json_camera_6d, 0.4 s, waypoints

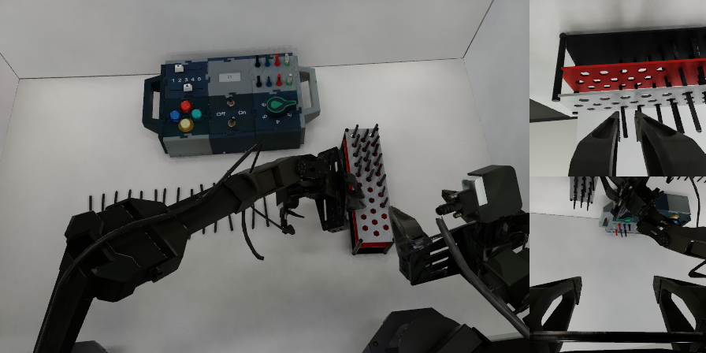R 200 39 582, -28 -44 85, -95 27 -18, 71. L 182 46 878, 68 29 67, 1 -92 38, 13. Camera 931, -2 -43 -90
{"right": {"position": [0.200, 0.039, 0.582], "rotation": [0.154, 0.856, 0.493, -0.946, 0.272, -0.177], "gripper": 0.071}, "left": {"position": [0.182, 0.046, 0.878], "rotation": [-0.732, 0.256, 0.631, 0.008, -0.923, 0.384], "gripper": 0.013}}

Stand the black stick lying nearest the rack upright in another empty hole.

{"right": {"position": [0.200, 0.039, 0.582], "rotation": [0.154, 0.856, 0.493, -0.946, 0.272, -0.177], "gripper": 0.071}, "left": {"position": [0.114, 0.077, 0.894], "rotation": [-0.776, -0.176, 0.606, 0.202, -0.979, -0.025], "gripper": 0.014}}
